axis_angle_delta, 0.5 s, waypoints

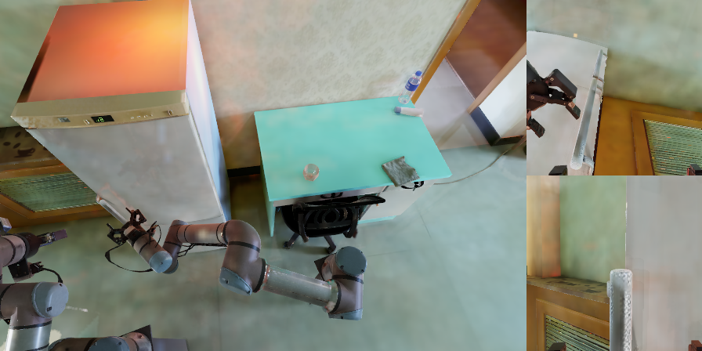R 504 373 199, 87 48 -8, 49 -87 0, 88. L 370 500 434, 48 -2 -88, 3 100 -1, 87. Camera -138 -43 1331, 47 -17 -86, -35 -94 0

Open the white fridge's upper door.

right position: 4.4 2.8 -1.3; rotation: -0.99 0.09 -0.07 0.3; gripper: 4.8
